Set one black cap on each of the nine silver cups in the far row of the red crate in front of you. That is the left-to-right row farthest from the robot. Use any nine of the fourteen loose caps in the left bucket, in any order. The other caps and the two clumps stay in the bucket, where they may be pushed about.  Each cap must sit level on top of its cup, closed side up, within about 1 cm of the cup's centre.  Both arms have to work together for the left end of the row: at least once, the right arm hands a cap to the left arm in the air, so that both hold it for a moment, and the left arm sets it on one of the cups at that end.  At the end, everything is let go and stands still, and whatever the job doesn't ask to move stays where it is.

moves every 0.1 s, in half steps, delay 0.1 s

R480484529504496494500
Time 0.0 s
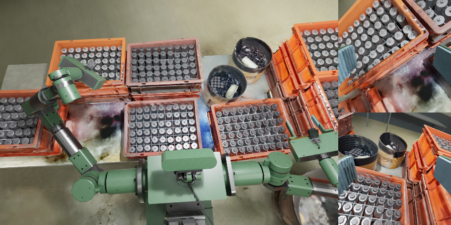C570 R628684311495537593594469517086e702696246 L416684367500583556581533452086e358682323

R460470557509492489500 L504504500
R446462585511488481500 L504504500
R437456600514484477500
R428458611518478473500
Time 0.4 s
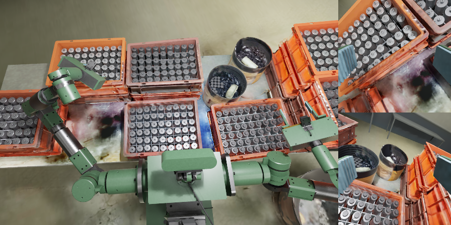C570 R617674328490528595587456522086e699683242 L416684367500583556581533452086e358682323

R420462619522476469500
R416476617524472466500
R412482612527468462500
R409496602529466460500e461404572
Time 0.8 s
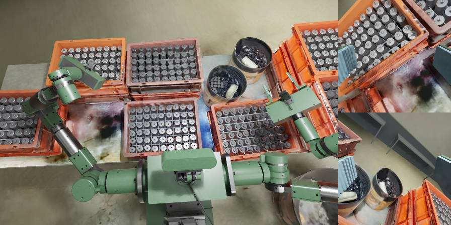C570 R599667353475514596567431527086e693661248 L416684367500583556581533452086e358682323

R408514592531462458500e470428594
R411520578535458454500
R411530568535456452500
R418540557533454452500
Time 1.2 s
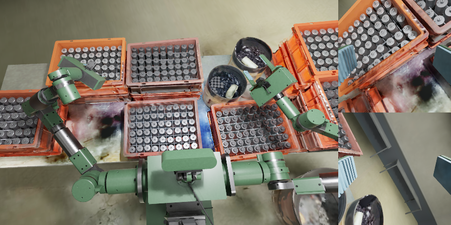C570 R580670371449502586531407520086e689651267 L416684367500583556581533452086e358682323

R423544549535452450500
R433552542534450448500
R444556534534450446500
R458556521534446446500
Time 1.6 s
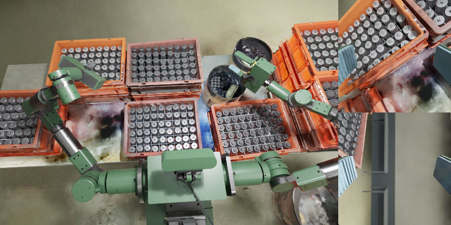C570 R565679379422507562488401496086e688654285 L416684367500583556581533452086e358682323

R475558516532444444500
R491556507530446442500
R502554502530444438500
R514548501526446436500
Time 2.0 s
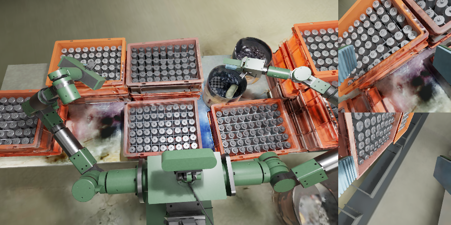C570 R563691381411534531456420460086e682652297 L416684367500583556581533452086e358682323

R520546495524448435500
R524542494524448435500
R530540496522450433500e411430536
R530534498520454433500e402426530
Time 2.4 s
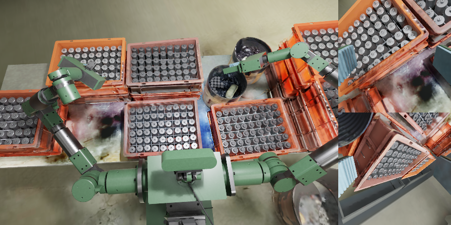C570 R570701381430571509446456428086e668641306 L416684367500583556581533452086e358682323

R532530498518456433500
R530526498516460439500
R530520502516464445500
R522516503513470455500
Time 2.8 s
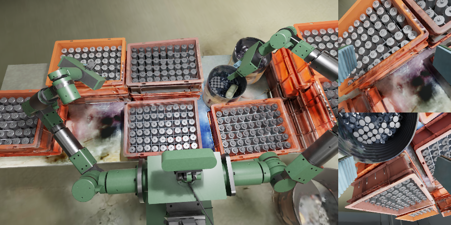C570 R578707381467595503459489409086e651630310 L416684367500583556581533452086e358682323

R518512505511476463500
R508506503505488478500e458480499
Re480490497
R496500500
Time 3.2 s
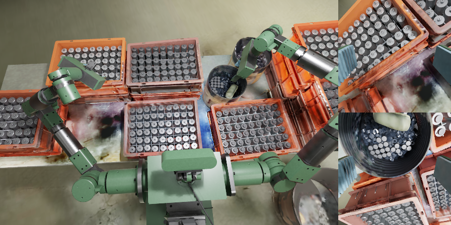C570 R580709381484599505468500405086e642626311 L416684367500583556581533452086e358682323

hold
hold
hold
R500518502500504500460
R502534504500508500460
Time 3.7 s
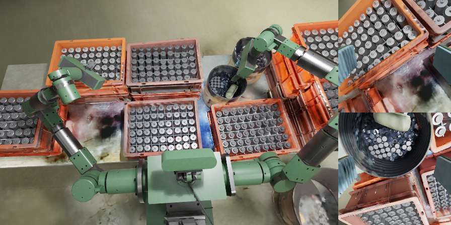C570 R580709382483598507467501406070e642626312 L416684367500583556581533452086e358682323

R505570510500514500460
R509602515500522500472
R511624515498526500488
R511632519498526500500
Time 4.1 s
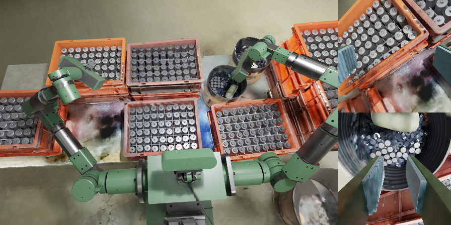C570 R582729385484598509452500412023e640628316 L416684367500583556581533452086e358682323

R509612515500522500500e458508535
R505590510500518500500e454504529
R504568506500510498500
R496552504
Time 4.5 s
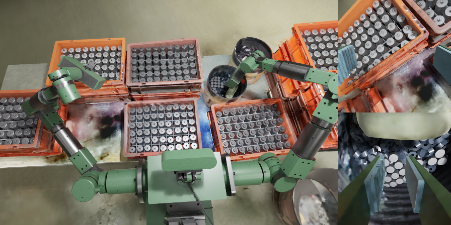C570 R583749388486598511441500419023e634630323 L416684367500583556581533452086e358682323

R494540504
R496536504
R498520502
R500506500
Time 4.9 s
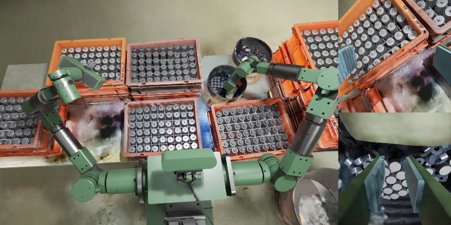C570 R582756388486598511441500419023e631633327 L416684367500583556581533452086e358682323

hold
hold
R498514500
R496528502
R498534500
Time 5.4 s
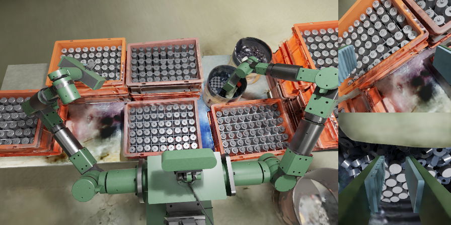C570 R582759389486598511441501419023e630634328 L416684367500583556581533452086e358682323

R498534502
R498524502
R498514500
R496504502
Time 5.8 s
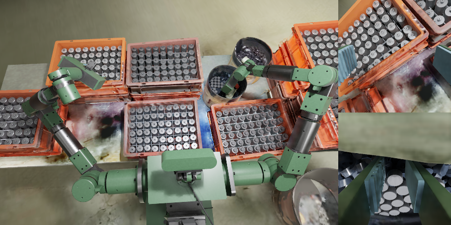C570 R581764389486598511441501419023e628636331 L416684367500583556581533452086e358682323

R494500504
R496498504
hold
hold
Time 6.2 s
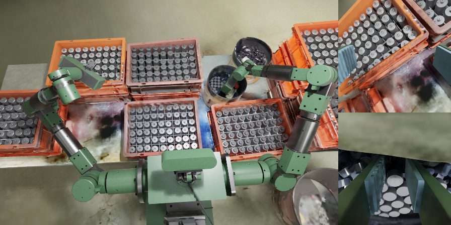C570 R581764389486598511441501419023e628636332 L416684367500583556581533452086e358682323

hold
hold
R500500500500500500477
R500500500500500500477
R500500500500500500484
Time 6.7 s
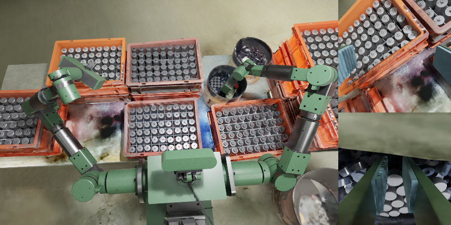C570 R581764389486598511441501419016e628636332 L416684367500583556581533452086e358682323

R500502498500500500484
R500502500500500500484
R502484498 L508504499498496500460
R504468496 L514508497494490502460
R500448494 L532516494488480503460e520452499
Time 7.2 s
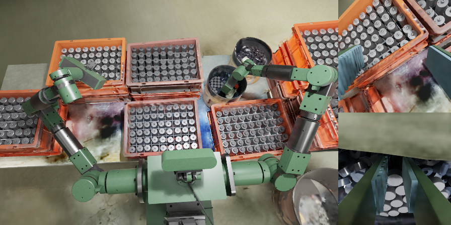C570 R581762389486599510441500419016e628635330 L417685367497584554583532455050e361679324

R497434490 L547524493484472503476e532436500
R483410483500504500490 L563532488478462503493
R468390474500508500490 L577538483472454500500
R447398456500508500490 L585544484468452496500e583444524
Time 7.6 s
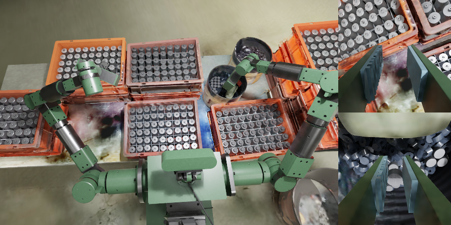C570 R578744384487599510439500421016e628627320 L431692364484592536594525476027e372669328

R430414441502508500490e447440428 L591546484468448492500e577444513
R413452428502508500490e422444435 L587546482471446488500
R401488421500508500490 L589544482473446486500
R391500427500506500490 L591546484473446482500e551492515
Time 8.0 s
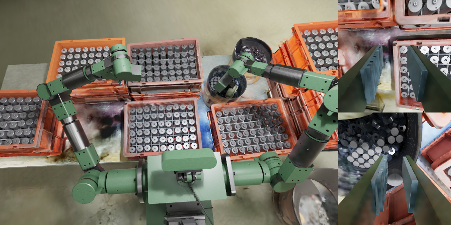C570 R559733370487598511433499426016e615617308 L449702361484599507598515513027e387662333

R386502434500506498490 L589546484475444478500e535498510
R382502442502506498490e384486460 L583544484480444477500
R377502448502506500490e383494458 L579544483482446477500
R377502452500506498490 L559542484485458479500
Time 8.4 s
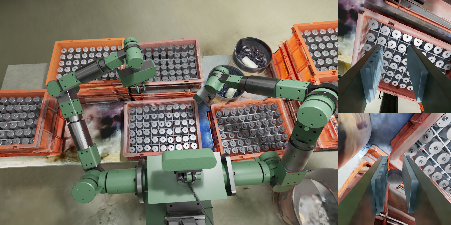C570 R534733357487598512429500430016e593614300 L468712357504599487585503552027e393664336

R377502452500506498490 L545538487491468483500
R375502452500508500490 L535542482497484492500
R377502452500508500490 L531546480
R387502456500506498490 L527548480
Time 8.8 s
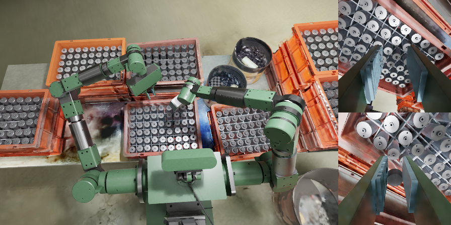C570 R506732347488598513425499434016e573617294 L477721353514598485578499563027e392670338

R394502459500506498490 L524550478
R426502471e462520503 L517540481
R457502483e489512519 L511530487
R480500493 L506514494
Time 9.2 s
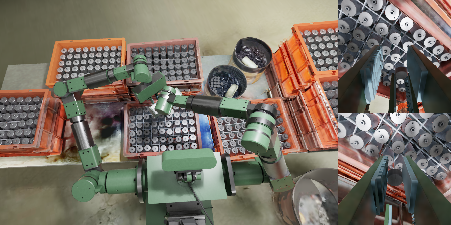C570 R490732341489599514423500437016e561621292 L481729349514598484578499563027e393673340

R496500498
hold
hold
L504502494
L509504491
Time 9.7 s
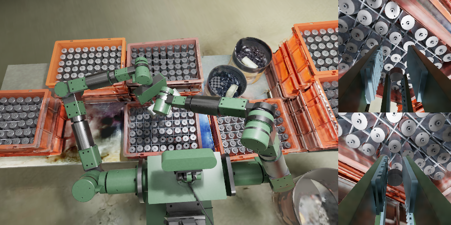C570 R489732340489598513423500436016e561622293 L481730349513598484578499563027e393674340

L513506487
L515506485
L515506487
L513506489
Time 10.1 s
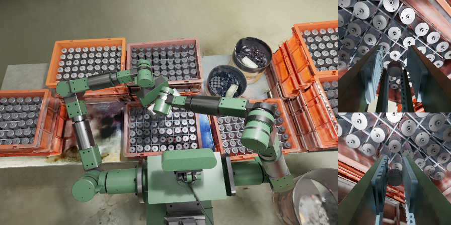C570 R489732340489598513423500436016e561622293 L484731346513598484578499563027e395674340

L506504494
hold
hold
hold
L500500500500500500473
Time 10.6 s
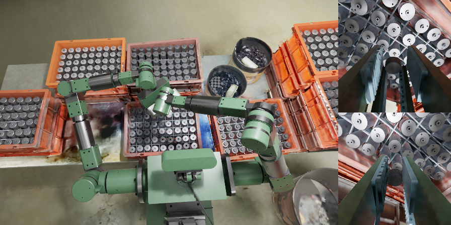C570 R489732340489598513423500436016e561622293 L485732345513598484578499563027e396674341

L500500500500500500473
L500500500500500500484
L500500500500500500484
L500500500500500500484
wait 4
R500500500500502500514
R500500500500500500507
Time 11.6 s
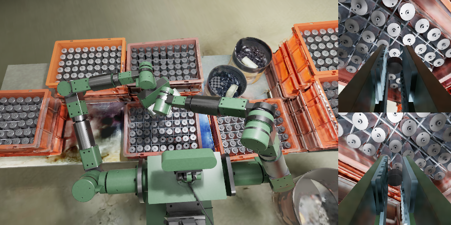C570 R489732340489598514423500437019e561622293 L485732345513598484578499563017e396674341

hold
hold
hold
hold
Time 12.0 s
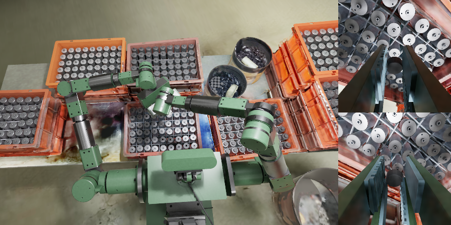C570 R489732340489598513423500437023e562621292 L485732345513598484578499563017e395674341

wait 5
R511500487 L487500511
R522500473 L474500522
R559498482500502502500 L473502518500530500490
R592498496e576466501 L473504508500558500490
R612498530500504500500e589472524 L470506502500568500490
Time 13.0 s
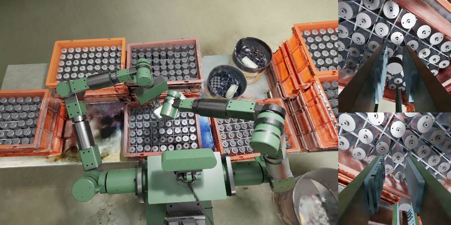C570 R502733336489599513423500437023e570617291 L480732349510598482590499544017e394677341

R618496558 L468506500500574500490
R620498568500504500500 L468506500500576502490
R620498566 L468506500500576502490
R622498568500504500500 L468506500498576500490
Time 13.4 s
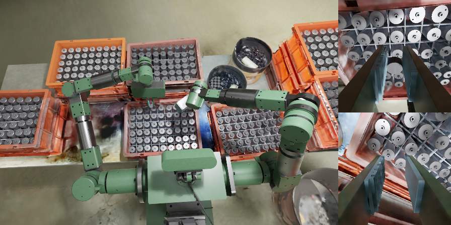C570 R527732350490598514421500438023e589613297 L472734349497598480599500486017e396681343

R620498568500506502500 L468506500498576500490
R618498570 L468506502500576500490
R617498574500504502500e573506521 L468506502500578500490
R613498580500506500500e561510522 L466506500500578500490
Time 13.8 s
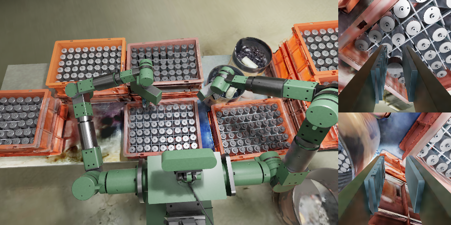C570 R554732365489598514420500440023e607614304 L465735349487598485574500432017e397685344

R611494586500506500500 L466508500500576500490
R595530578 L468506502500576500490e480496495
R581566572500506500500 L468506502500576500490e475488490
R549582541e500532554 L468504502502576500490
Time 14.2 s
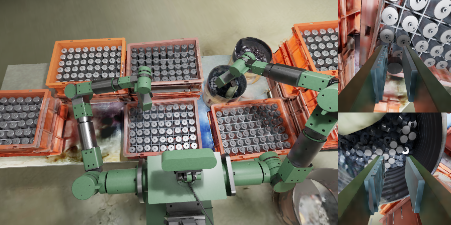C570 R574738382490598515418500443023e617619312 L458736349480598495521499402017e394688343

R523586518 L468504502502576500490
R507568509 L468506502500576500490
R502552506 L468508504500576500490e455500483
R500540504 L474510502500572500490e455494481
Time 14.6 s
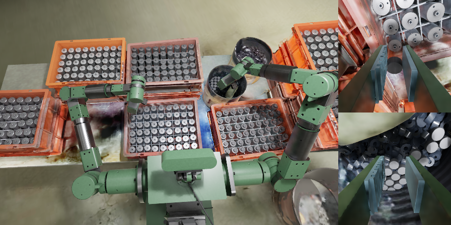C570 R577752386490598515417500444023e616624321 L452738349481598508462500408017e387690342

R498534504 L478510501500568500490
R498520502 L480522501500546500490
R500506500 L482532501500524500490
L490536501500510500490e480514493
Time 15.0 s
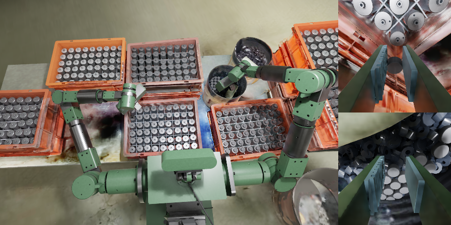C570 R576757386490598515417500444023e614626324 L447742350485598515431501427017e380692339

L496538500e488510495
L498520500
L500504500
hold
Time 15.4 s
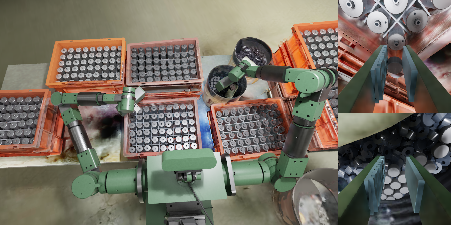C570 R576757386490598515417500443023e614627324 L447747350485598515431500428017e377695338

hold
R498514502 L498516498
R498526504 L496532498
R500530504 L496544498
R498530506 L498548498
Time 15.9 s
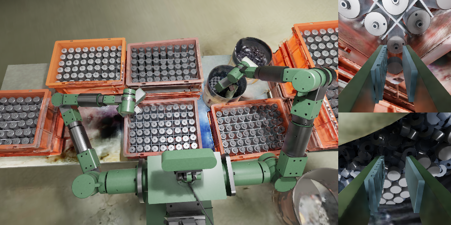C570 R576761387490598515417500444023e612628326 L447752350485598515431501428017e377698338

R498520506 L498534500
R498512506 L500518500
R493504508 L500508500
R489502509
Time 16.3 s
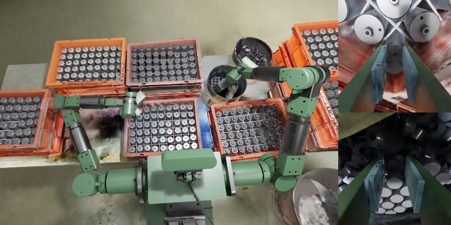C570 R576764388490598515417500444023e611630329 L446757350485598515431501428017e376702338

R491500507
hold
hold
hold
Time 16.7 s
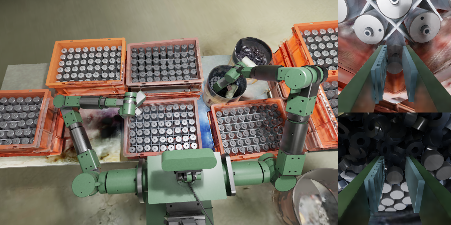C570 R575764390490598515417501444023e610631329 L446757350485598515431501428017e376702338

hold
R500500500500500500477
R500500500500500500477
R500500498500500500484
R500500500500500500484
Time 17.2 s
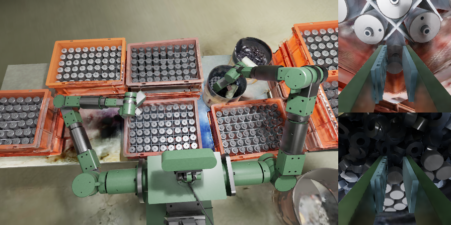C570 R575764389490598515417501443017e611630329 L446757350485598515431501428017e376702338

R500500500500500500484
R502482498 L500508498
R504466496 L500514498
R503446492500508500490 L500516500
R503432488500512500490 L500516500
R497410482500530502490 L500510500500500500514
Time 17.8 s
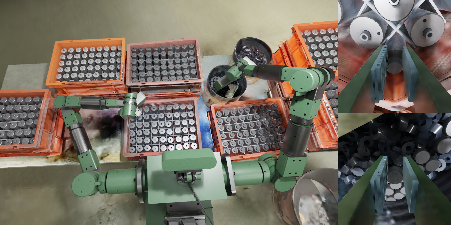C570 R575754387491599515415500447017e610625322 L446760350485598515431501428017e376704338

R494390476500546500490 L500502500500500500507
R463396453502558498490e417436392
R439412430502570500490e382444380
R413458420502564498490 L500482498
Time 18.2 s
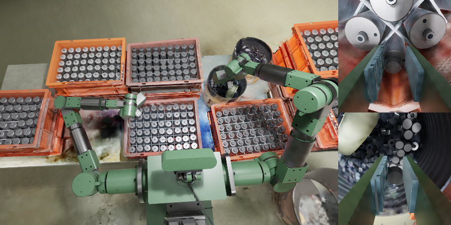C570 R568733377497599517400499490017e597616304 L446761349485598515431500428023e376703338

R395498417502558498490 L502464498
R385516426500558498490 L504436498
R380522436500560498490 L504414496
R387524448502552498490e398536463 L481414491500500500536
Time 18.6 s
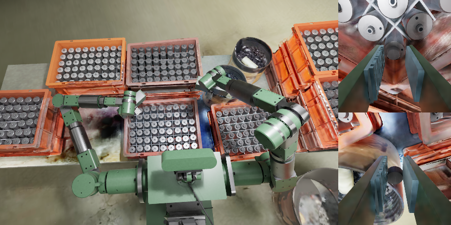C570 R544735361506599516407499538017e571615288 L447749349485598515431500428023e375697337

R399526455500546498490e442530498 L457420485500500500536
R432534471500530498490 L416440474500500500520
R461542485500514500490 L384456464
R482542493498506500490e501512540 L370462461e382486406
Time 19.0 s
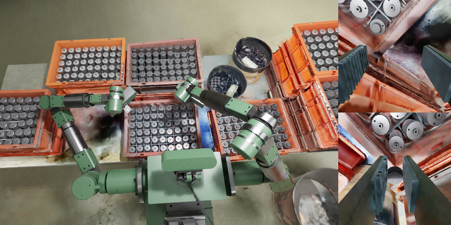C570 R528741355510598515420499559017e559621287 L430735343485598514431500428059e363690328

R496540498e505510538 L368464463e385488392
R498522498 L376462466
R498506498 L386466466
R500500500e524496524 L421478477
